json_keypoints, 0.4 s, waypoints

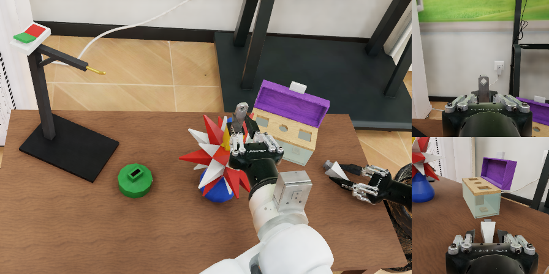R 516 -336 288, 63 69 -35, 74 -67 0, 44. L 489 -27 533, 98 5 -17, 5 -100 1, 20. Camera 3 199 1130, 58 -21 -79, -13 -98 16
{"right": {"points": [440.4, -419.2, 329.4, 492.3, -314.4, 287.7, 539.6, -357.2, 287.8]}, "left": {"points": [370.7, -33.0, 553.8, 489.8, -46.9, 533.4, 487.7, -6.9, 533.2]}}

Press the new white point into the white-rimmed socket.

{"right": {"points": [440.1, -420.1, 329.2, 495.4, -318.5, 287.2, 535.5, -355.0, 286.9]}, "left": {"points": [370.0, -32.9, 550.4, 488.3, -36.8, 528.4, 487.3, -16.9, 528.4]}}
